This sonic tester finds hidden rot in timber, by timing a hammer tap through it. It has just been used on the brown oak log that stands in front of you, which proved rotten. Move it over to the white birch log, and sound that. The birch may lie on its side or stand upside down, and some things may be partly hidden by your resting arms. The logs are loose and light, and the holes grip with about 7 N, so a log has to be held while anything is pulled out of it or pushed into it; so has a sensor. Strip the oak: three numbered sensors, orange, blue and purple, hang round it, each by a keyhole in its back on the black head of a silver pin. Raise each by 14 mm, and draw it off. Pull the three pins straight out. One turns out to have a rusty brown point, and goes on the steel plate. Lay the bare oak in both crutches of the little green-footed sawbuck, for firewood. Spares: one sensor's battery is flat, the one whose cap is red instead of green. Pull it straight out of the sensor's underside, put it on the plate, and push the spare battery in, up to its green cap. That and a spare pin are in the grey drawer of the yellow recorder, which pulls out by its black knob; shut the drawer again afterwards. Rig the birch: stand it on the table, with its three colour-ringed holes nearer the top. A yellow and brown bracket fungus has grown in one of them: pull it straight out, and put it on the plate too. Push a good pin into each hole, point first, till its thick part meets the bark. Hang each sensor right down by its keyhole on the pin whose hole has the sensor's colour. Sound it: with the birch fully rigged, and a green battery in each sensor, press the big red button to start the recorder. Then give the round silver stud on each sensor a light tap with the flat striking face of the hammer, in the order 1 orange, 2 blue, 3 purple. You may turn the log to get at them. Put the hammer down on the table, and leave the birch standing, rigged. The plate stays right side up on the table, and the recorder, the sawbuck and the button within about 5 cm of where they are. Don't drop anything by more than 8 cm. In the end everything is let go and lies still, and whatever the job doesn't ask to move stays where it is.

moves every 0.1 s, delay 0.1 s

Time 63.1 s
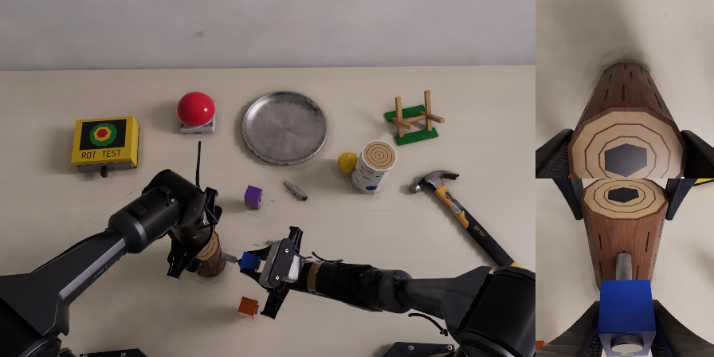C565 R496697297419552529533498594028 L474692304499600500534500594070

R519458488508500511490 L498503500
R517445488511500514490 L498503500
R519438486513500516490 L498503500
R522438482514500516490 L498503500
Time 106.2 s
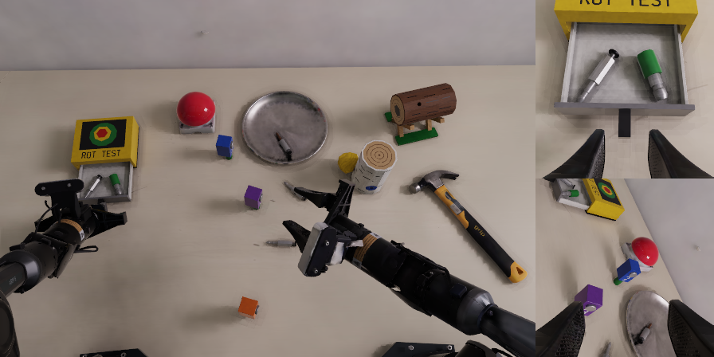C565 R514668314429536560531440573055 L415704329494575565600500508029

R487499467493494517500
R491499474495496513500
R492507478493497510500
R491516480490497507500
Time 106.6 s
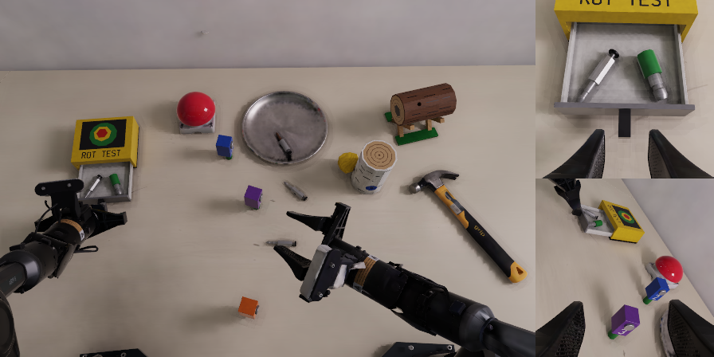C565 R510671304422532554534450579055 L415704329494575565600500508029

R490524479488496506500
R491530477486496504500
R493532475486496504500
R494533474485497503500
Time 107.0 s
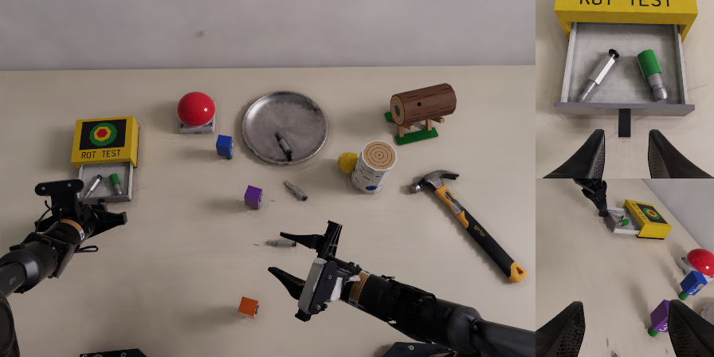C565 R508679297419536546532462587055 L415704329494575565600500508029

R497532474485498502500
R499531474485498502500
R501531473485498501500
R501519482490499502500
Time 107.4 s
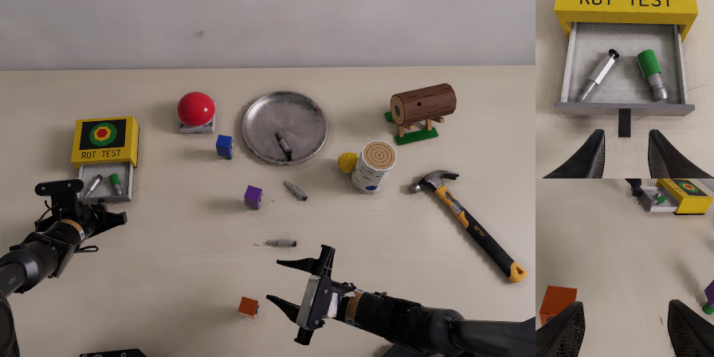C565 R507693287417545535529480594055 L415704329494575565600500508029

R503518482490500501500
R505521480489500500500
R506523478488500500500
R505517483491500500500
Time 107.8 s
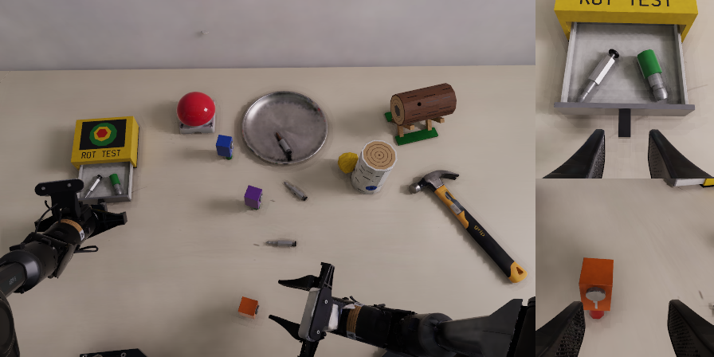C565 R509701279418550528528492596055 L415704329494575565600500508029

R500514488493501500500
R495512491494501500500
R495510495496501500500
R492505500
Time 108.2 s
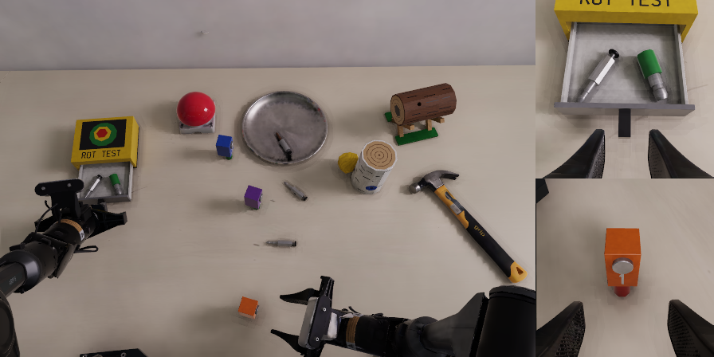C565 R509706275419554523528500596055 L415704329494575565600500508029

R489500503
R487498505
R488498505
R489498505
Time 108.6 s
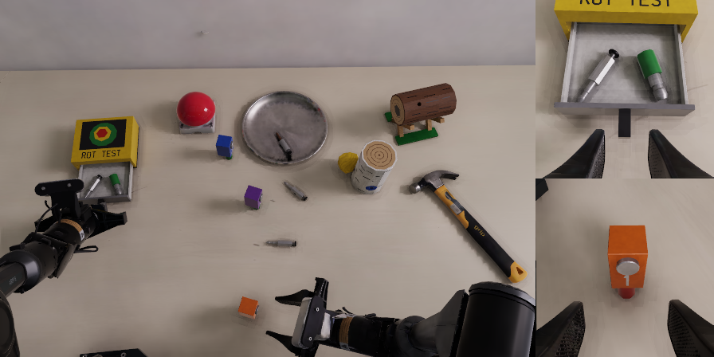C565 R506707276419554523528500596055 L415704329494575565600500508029

R492498504
R493499503
R493500503
R495500503
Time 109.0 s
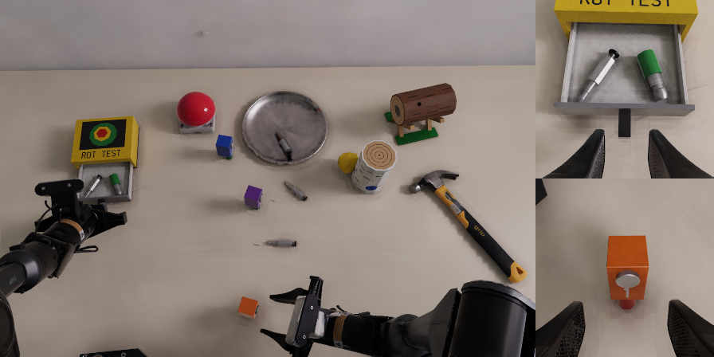C565 R504707276419554523528500596055 L415704329494575565600500508029

R496499503
R498500502
R499500502
hold
R499499502
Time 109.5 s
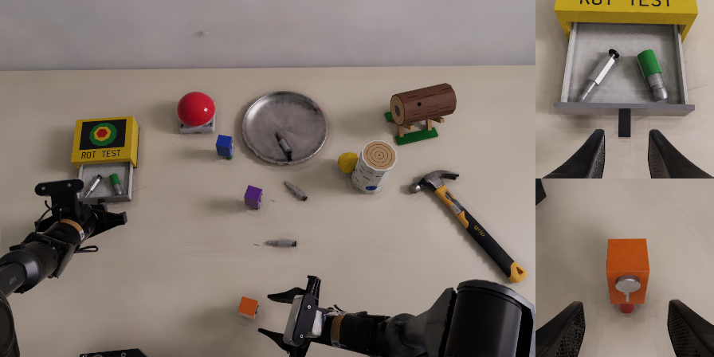C565 R504707276419554523528500596055 L415704329494575565600500508029

R499499501
R499499501
hold
hold
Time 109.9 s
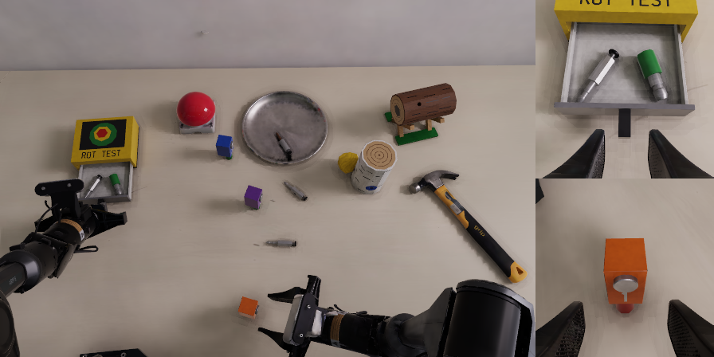C565 R504707277419553524529500596055 L415704329494575565600500508029

hold
R492500502 L491498509496496502500
R485501504 L481496518493492504500
R479503506 L473493526489486505500
R477506507500499500500 L471491528486484505500
